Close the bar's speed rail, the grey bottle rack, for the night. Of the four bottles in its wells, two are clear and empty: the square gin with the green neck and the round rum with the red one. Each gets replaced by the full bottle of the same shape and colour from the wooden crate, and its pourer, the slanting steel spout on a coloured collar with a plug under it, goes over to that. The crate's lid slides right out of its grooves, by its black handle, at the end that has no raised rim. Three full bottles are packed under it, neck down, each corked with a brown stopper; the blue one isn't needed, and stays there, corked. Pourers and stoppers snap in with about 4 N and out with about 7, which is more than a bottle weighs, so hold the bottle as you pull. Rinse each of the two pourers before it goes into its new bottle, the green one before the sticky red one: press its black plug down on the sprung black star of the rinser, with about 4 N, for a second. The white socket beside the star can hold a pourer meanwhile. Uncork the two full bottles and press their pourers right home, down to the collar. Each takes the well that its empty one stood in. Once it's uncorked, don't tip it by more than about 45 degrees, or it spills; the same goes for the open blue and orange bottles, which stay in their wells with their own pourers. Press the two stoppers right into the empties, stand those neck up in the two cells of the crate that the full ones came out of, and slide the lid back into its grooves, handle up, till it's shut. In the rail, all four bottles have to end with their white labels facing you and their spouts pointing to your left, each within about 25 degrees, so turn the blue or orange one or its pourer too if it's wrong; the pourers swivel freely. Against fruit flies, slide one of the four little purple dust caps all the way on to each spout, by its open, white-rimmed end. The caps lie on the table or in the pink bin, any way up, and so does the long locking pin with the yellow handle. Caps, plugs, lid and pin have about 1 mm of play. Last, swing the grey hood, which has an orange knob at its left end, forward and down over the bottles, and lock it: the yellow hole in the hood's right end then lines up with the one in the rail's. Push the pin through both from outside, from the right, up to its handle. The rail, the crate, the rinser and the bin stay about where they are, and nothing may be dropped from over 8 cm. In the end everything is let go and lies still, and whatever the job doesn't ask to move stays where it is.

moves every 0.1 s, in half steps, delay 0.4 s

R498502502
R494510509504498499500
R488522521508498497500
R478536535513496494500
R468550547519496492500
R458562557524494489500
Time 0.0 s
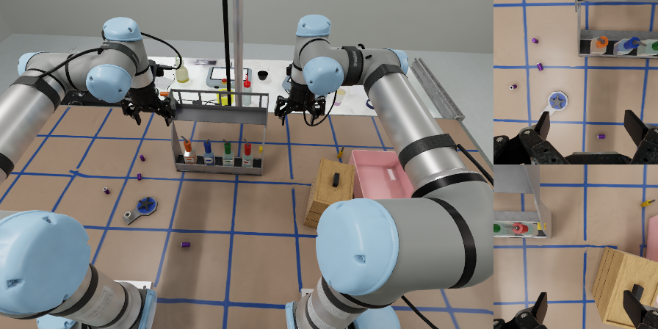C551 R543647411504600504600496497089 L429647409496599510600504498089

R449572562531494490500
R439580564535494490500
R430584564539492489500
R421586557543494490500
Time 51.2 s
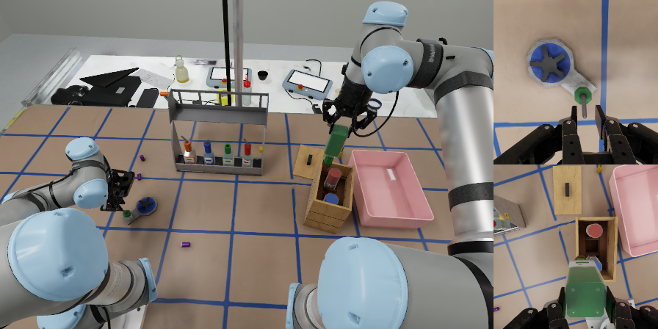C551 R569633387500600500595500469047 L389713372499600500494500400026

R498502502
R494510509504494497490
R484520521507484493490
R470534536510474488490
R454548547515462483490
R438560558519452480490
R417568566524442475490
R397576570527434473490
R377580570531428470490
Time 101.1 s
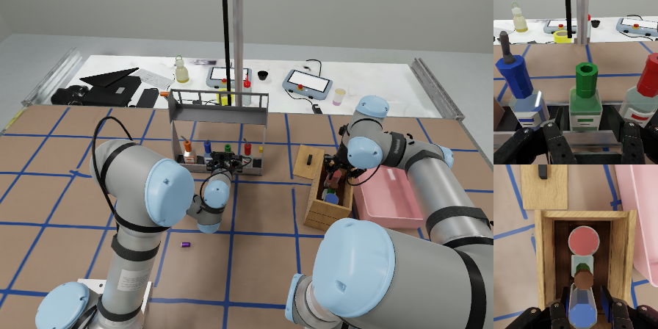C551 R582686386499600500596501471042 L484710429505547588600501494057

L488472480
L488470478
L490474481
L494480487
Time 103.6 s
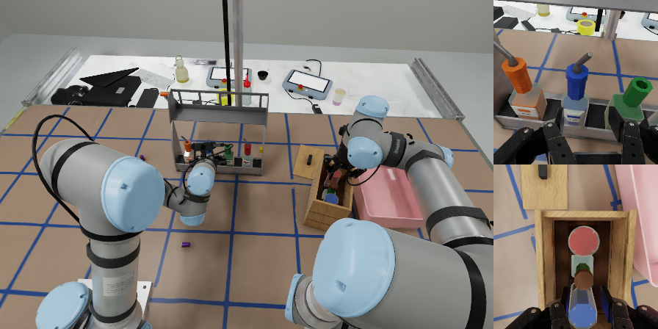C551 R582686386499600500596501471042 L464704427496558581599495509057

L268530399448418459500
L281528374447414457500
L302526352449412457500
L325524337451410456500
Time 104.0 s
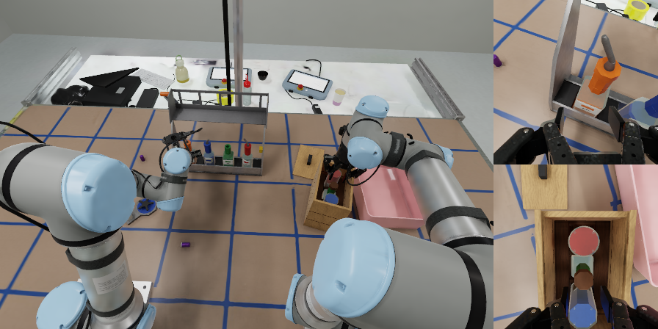C551 R582686386499600500596501471042 L437707426485575565593487535057

L352520326454410458500
L378518325458412459500
L405514328460416461500
L430510340465422464500
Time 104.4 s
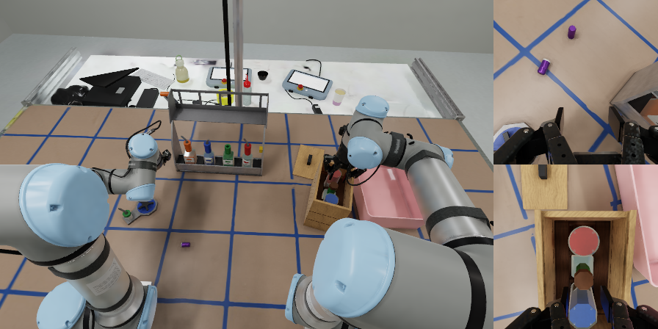C551 R582686386499600500596501471042 L410710413481589541572484568057

L451508355469430467500
L467506376474440472500
L479504400480450477500
L489502429485464483500
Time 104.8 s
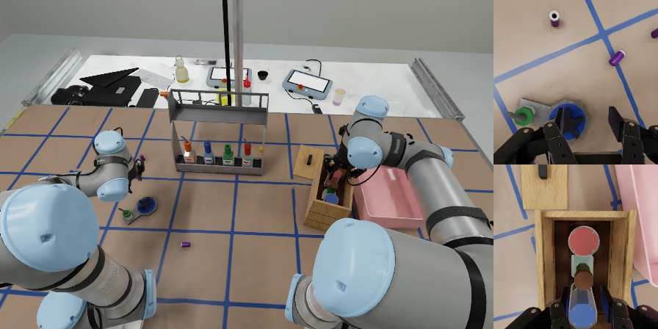C551 R582686386499600500596501471042 L394713392487598517540489591057

L494500454490476490500
L497500474495486493500
L499500486497494496500
L501500494
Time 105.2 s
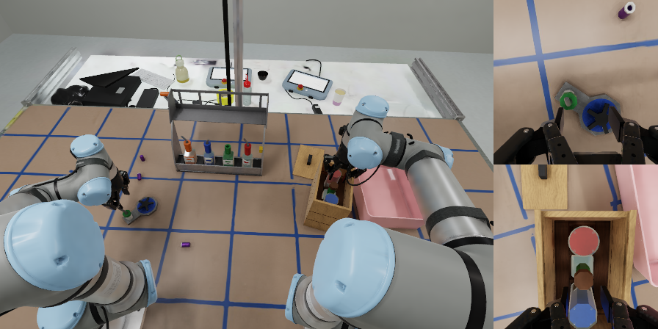C551 R582686386499600500596501471042 L389713377496600503514497599057

hold
hold
hold
hold
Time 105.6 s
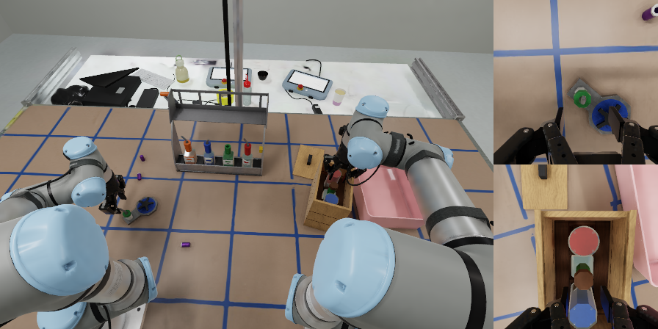C551 R582686386499600500596501471042 L388713372500600500506500600057

L500512500500498500468
L500522500500498500468
L500530500500498500468
L500536500
L500540500500498500478
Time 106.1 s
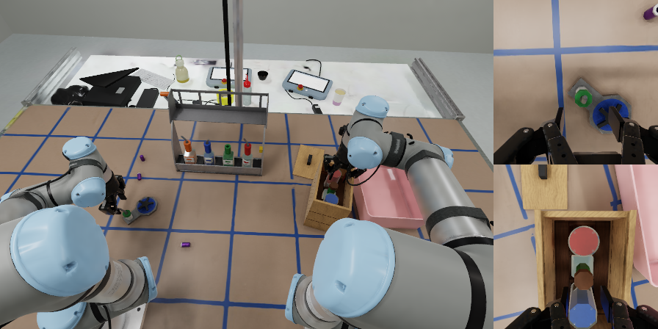C551 R582686386499600500596501471042 L389713372500600500506500600057

L500542500500498500494
L500536500
L500528500
L500520500
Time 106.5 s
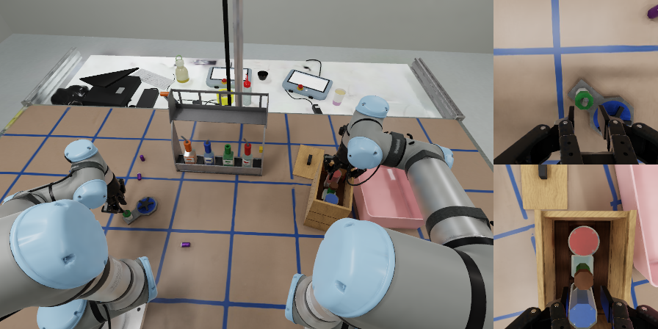C551 R582686386499600500596501471042 L389716372500600500505500600029

L500514500
L500510502
L500506502
L500504502500500500474
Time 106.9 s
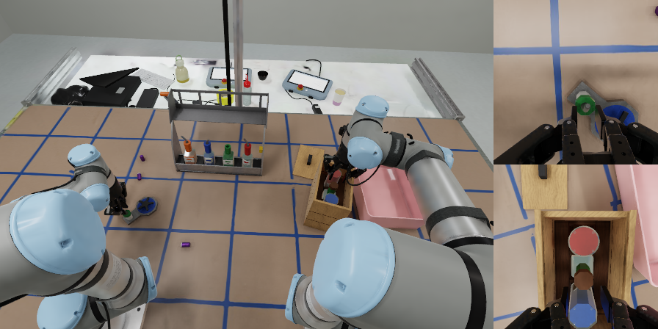C551 R582686386499600500596501471042 L389721372500600500505500600025

L500504500500500500474
L500502500500500500474
hold
L500500500500500500484
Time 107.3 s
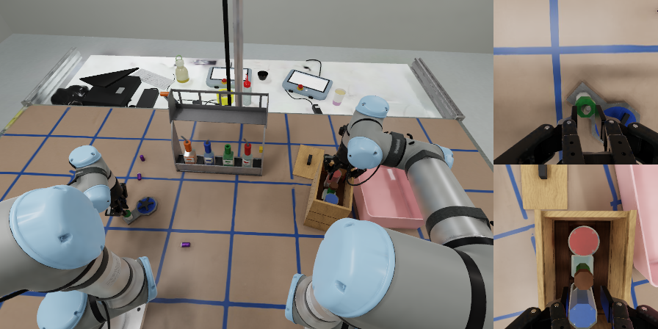C551 R582686386499600500596501471042 L389722372500600500504500600025

L500500500500500500493
L500490500500500500493
L500478500500500500493
L500468500
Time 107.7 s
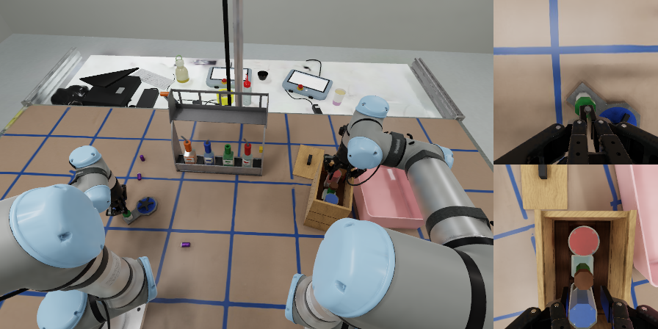C551 R582686386499600500596501471042 L389722372500600500504500600007

L498458502
L498454502
L498452502
L498450502
L498450502
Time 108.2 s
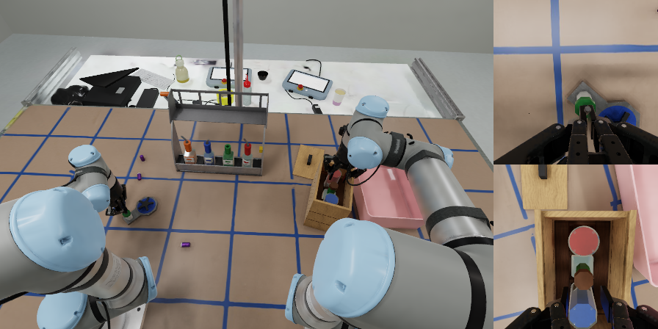C551 R582686386499600500596501471042 L389720372500600500504500600007

L498450500
L498450500
L498462500
L498472500
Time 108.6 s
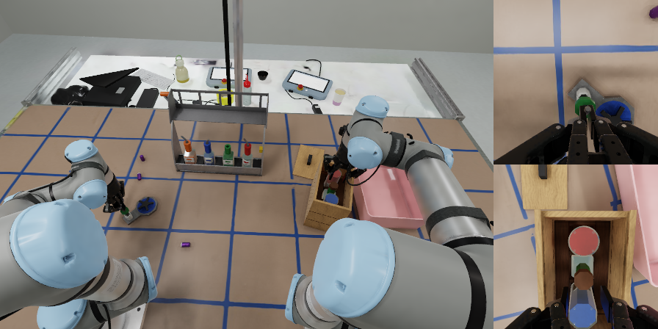C551 R582686386499600500596501471042 L389715372500600500504500600007

L498482502
L498490502
L498494502
L500496502
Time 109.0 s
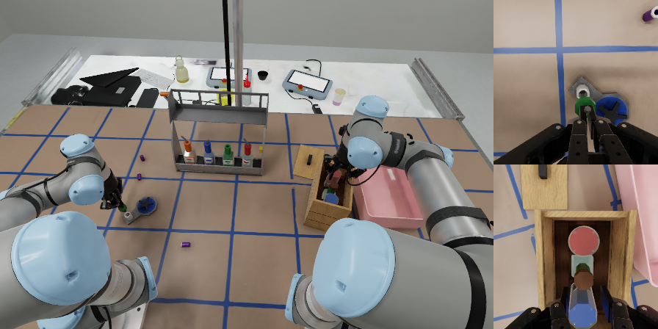C551 R582686386499600500596501471042 L389711372500600500504500600007

L500496500
hold
hold
hold
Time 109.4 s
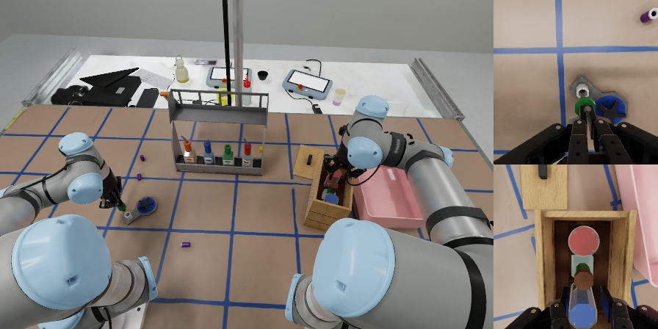C551 R582686386499600500596501471042 L389709372500600500504500600007

hold
hold
L501498508
L509486525
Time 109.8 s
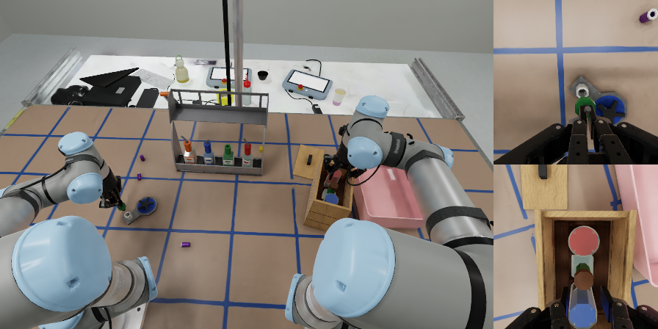C551 R582686386499600500596501471042 L389708372500600500504500600007

L520470553
L538450586
L563432621
L591416650
L624406674500502500493
L661400688
L635424646
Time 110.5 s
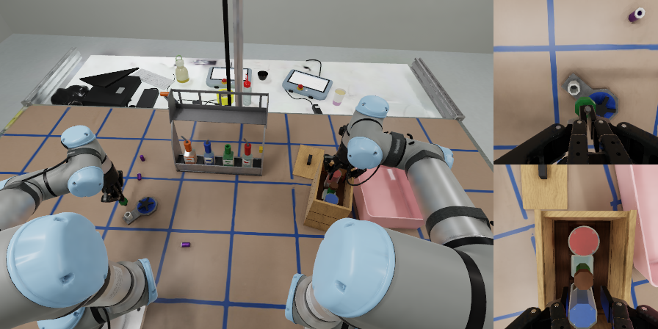C551 R582686386499600500596501471042 L391705378500600500505500600007

L663424647
L693426641
L661442611
L693442611
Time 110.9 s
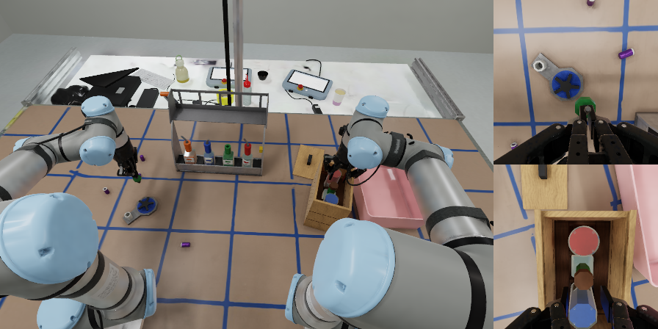C551 R582686386499600500596501471042 L404694397500600500505500600007

L722444601
L681458576
L706458568
L717462553
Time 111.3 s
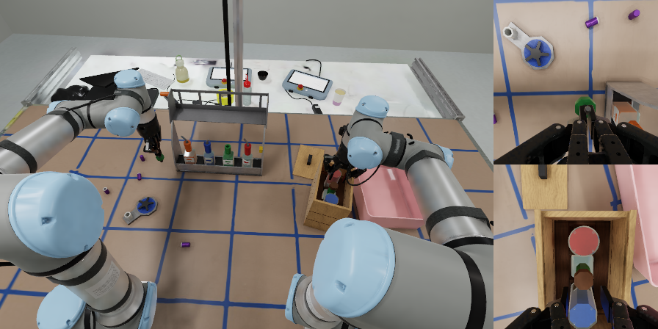C551 R582686386499600500596501471042 L424685414500600500505500600007

L732464542
L727470529
L700476516500502500493
L654484506
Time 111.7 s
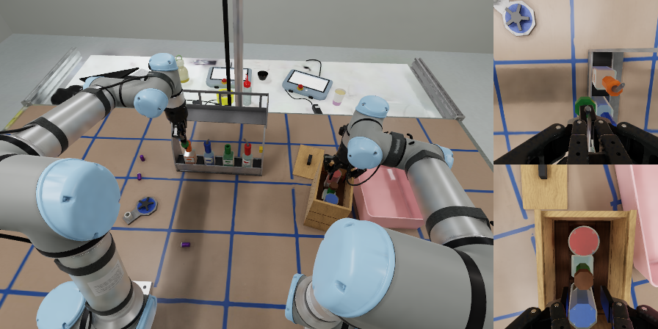C551 R582686386499600500596501471042 L447678425500600500505500600007

L600492502
L559498499
L531502500
L514502499
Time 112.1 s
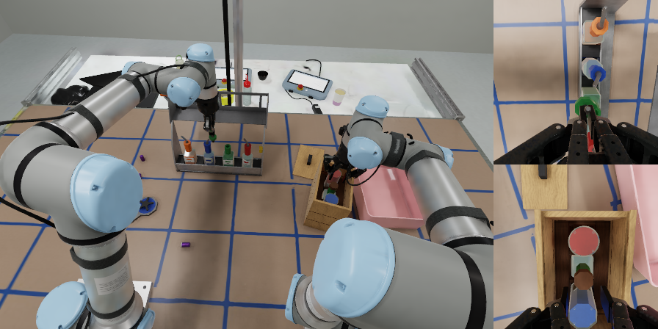C551 R582686386499600500596501471042 L474674429500600500506500600007

L506504501
L500502500
L496502501
L494500501
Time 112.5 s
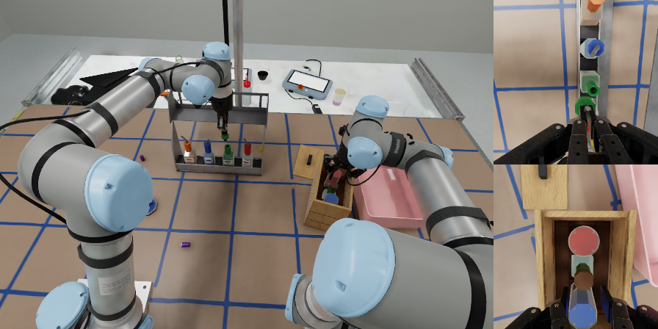C551 R582686386499600500596501471042 L483673429500600501506499600007

L494500499
L494500499
L496500499
hold
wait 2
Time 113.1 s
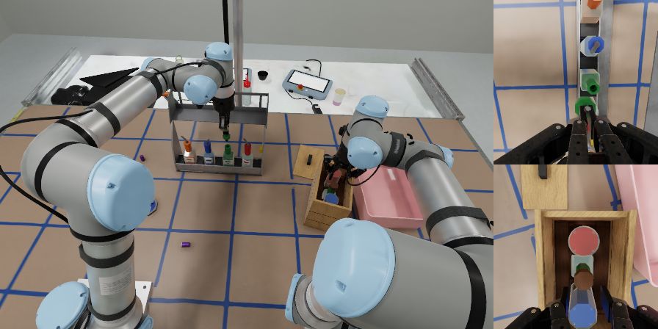C551 R582686386499600500596501471042 L484674429500600500506500600007

hold
hold
hold
hold
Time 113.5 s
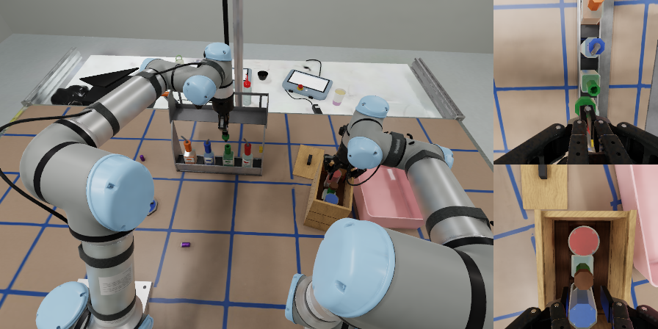C551 R582686386499600500596501471042 L484674429500600500506500600007

L501510508
L501520514
L501520514
L501530518
L500534520
L500540522
L500542524
L502536520
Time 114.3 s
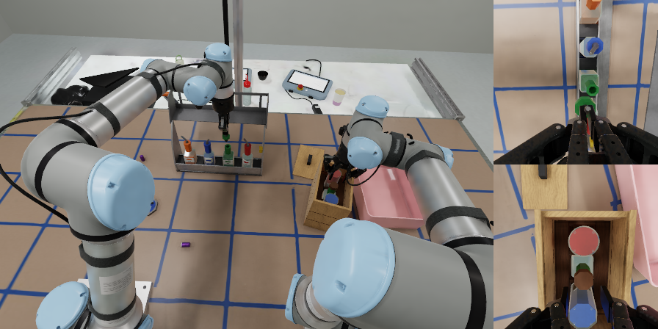C551 R582686386499600500596501471042 L484675430500600501506499600007

L501536518
L501534516
L501532514
L500532512
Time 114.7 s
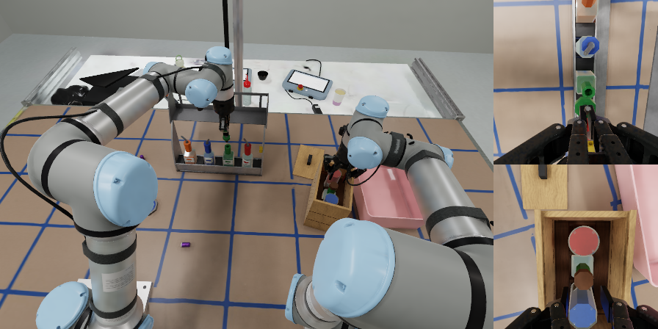C551 R582686386499600500596501471042 L484678432500600501506499600007

L499532508498500498493
L499534504
L500528502
L500528500
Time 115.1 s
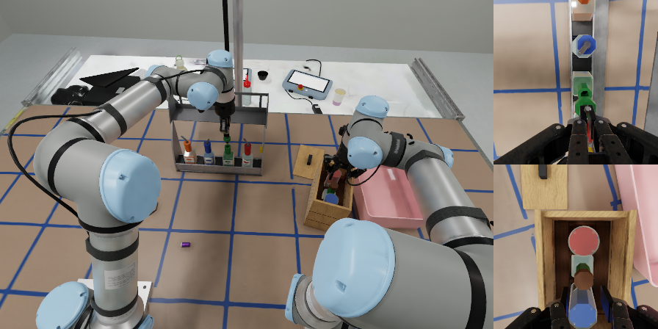C551 R582686386499600500596501471042 L484682434500600501506499600007

L500526500
L500524500
L498524500
L498522500
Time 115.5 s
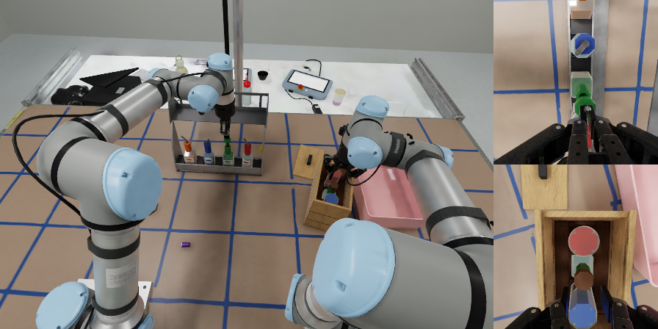C551 R582686386499600500596501471042 L484685435501600500506499600007

L498522500
L498520500
L498520500
L498518500
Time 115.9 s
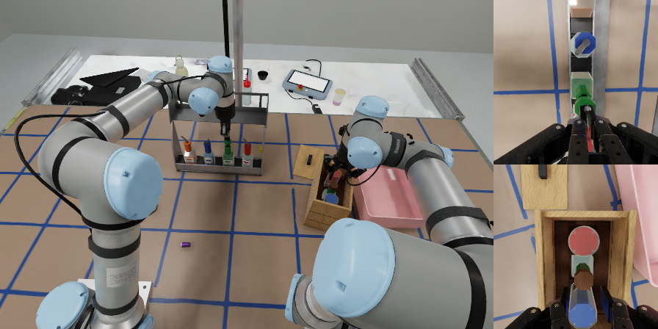C551 R582686386499600500596501471042 L485687435501600500506500600007

L498516500
L500514500
L500514500
L500516500
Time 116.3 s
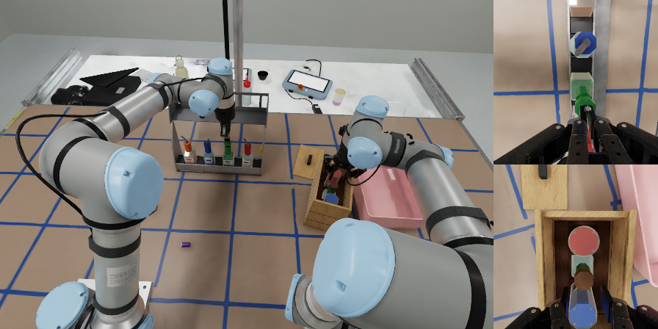C551 R582686386499600500596501471042 L484689435501600500506500600007

L500516500
L500516498
L500516498
L498516498
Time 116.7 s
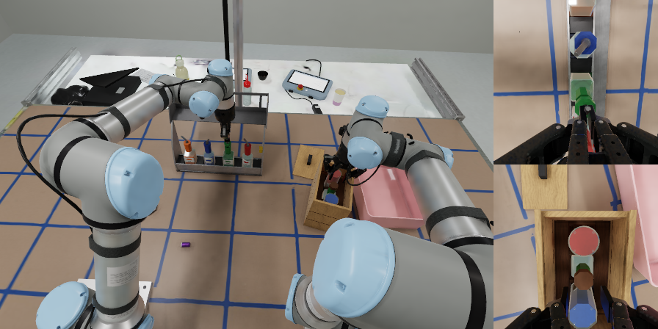C551 R582686386499600500596501471042 L484690435501600500506500600007

L498516498
L500516500
L500514500
L500512500
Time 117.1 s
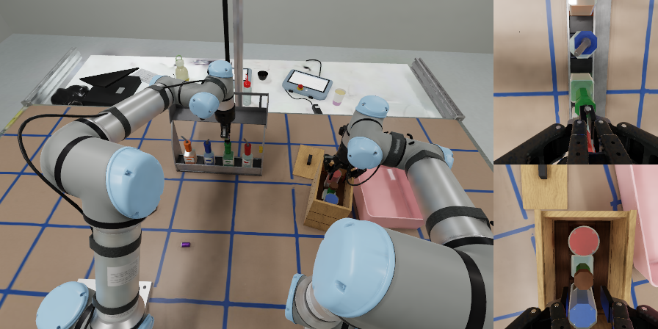C551 R582686386499600500596501471042 L484691435501600500506500600007

L500510500
L500508500
L500506500
L498504498
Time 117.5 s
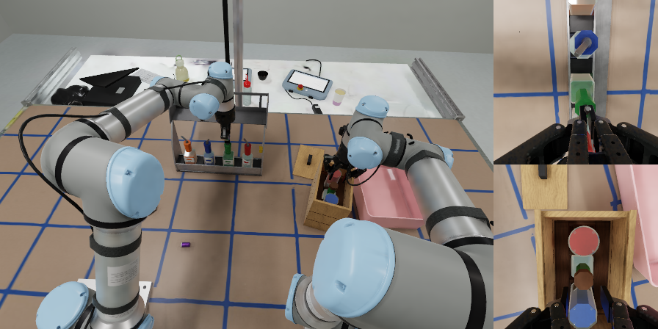C551 R582686386499600500596501471042 L484692435501600500506500600007

L498504498
L500504498
L500504498
L500504498
L500504498
L500504498
L500504498
L500504498
L500504498498500500519
L500504498498500500519
L500504498498500500519
L498504498498500500519
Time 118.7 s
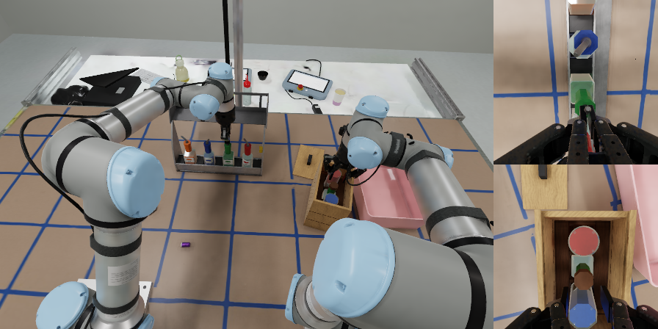C551 R582686386499600500596501471042 L484692435501600500506500600007

L498490500500500500513
L498474500
L498462500
L500452500
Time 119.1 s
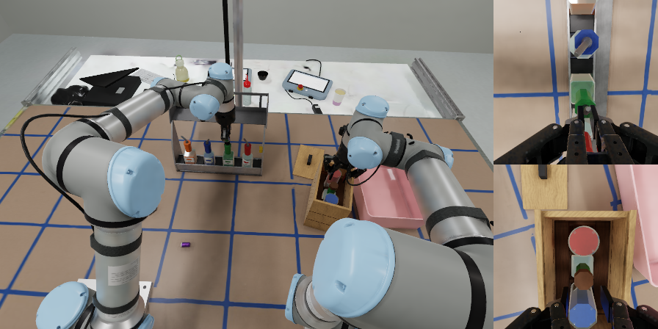C551 R582686386499600500596501471042 L484693435501600500506500600019

L500446500
L500446500
L500456500
L500468502
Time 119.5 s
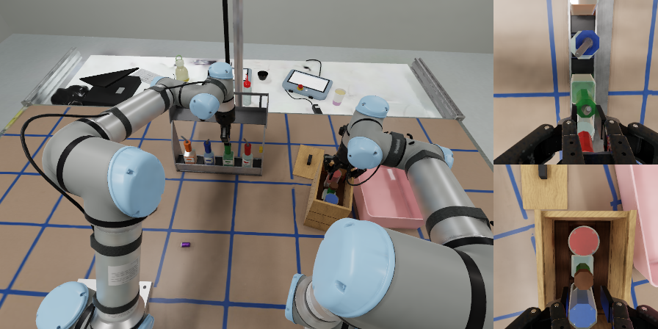C551 R582686386499600500596501471042 L484692435501600499506501600026

L500478502
L500486502
L500490500
L500490500
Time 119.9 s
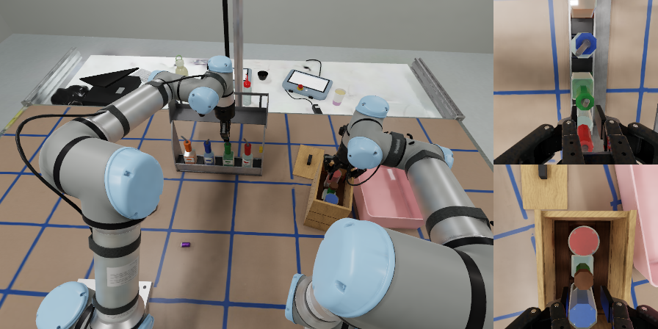C551 R582686386499600500596501471042 L484687435501600499506501600026

L500492500
L500494500
hold
hold
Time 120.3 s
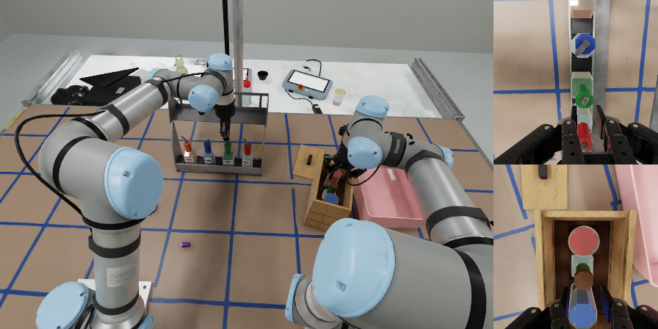C551 R582686386499600500596501471042 L484685435501600499506501600026

hold
hold
hold
L543500502500518500500
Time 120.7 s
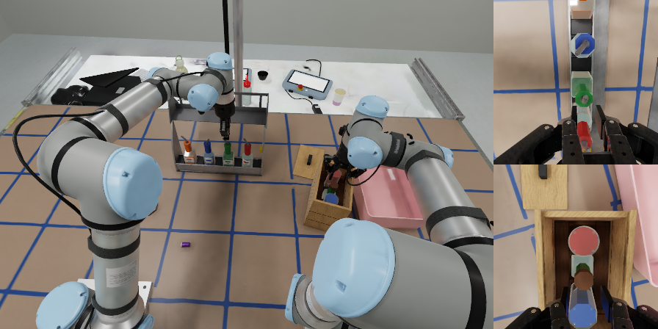C551 R582686386499600500596501471042 L484684435501600500506500600026

L622498498500552502500
L663498492500568502500
L645502491500560502500
L604502491500544502500
L560504493500526502500
L530504496500512502500
L514506497498506502500
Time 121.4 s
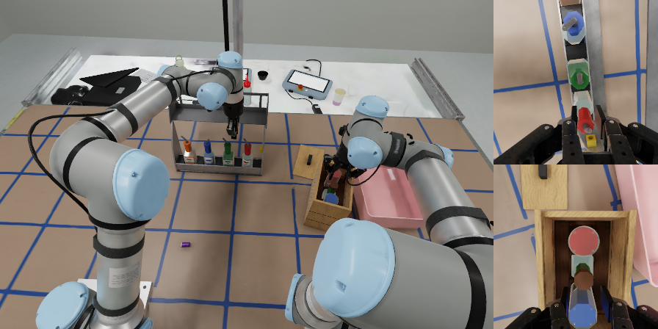C551 R582686386499600500596501471042 L495683435501600500522500598026

L506506499
L502506500
hold
hold
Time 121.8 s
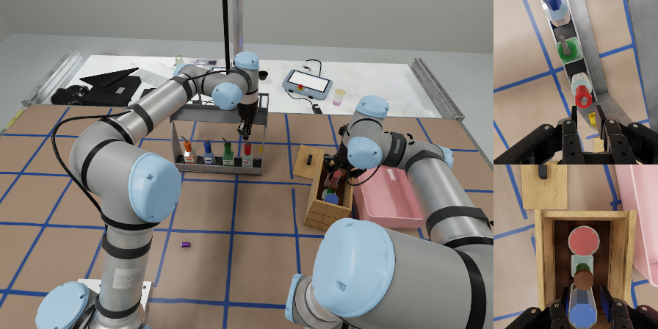C551 R582686386499600500596501471042 L504683434500600501535499594026

hold
hold
hold
hold
